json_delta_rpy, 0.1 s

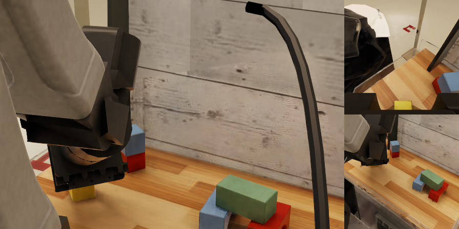R 264 141 19, 55 64 -54, 76 -65 0, 25. Camera -205 -241 390, 80 43 -42, 48 -88 0

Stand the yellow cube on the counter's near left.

{"arm": {"grip": 0.00}}
